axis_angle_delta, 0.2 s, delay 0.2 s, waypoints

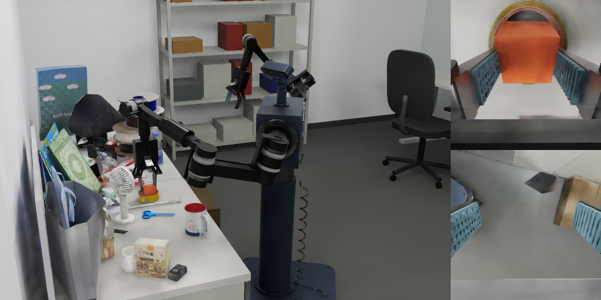R 351 -487 204, 29 1 -96, 64 -75 19, 84. L 564 288 50, -1 0 -100, 80 61 0, 49. Base. Head 50 37. Camera -110 2111 911, 18 -92 -34, -98 -19 0

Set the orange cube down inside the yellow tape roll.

right position: 0.0 0.0 0.0; rotation: -0.37 -0.93 0.06 0.1
left position: -0.1 0.1 -0.3; rotation: -0.75 -0.66 0.02 6.0; gripper: 4.5
base: 0.0 0.0 0.0
head: -0.1 0.0
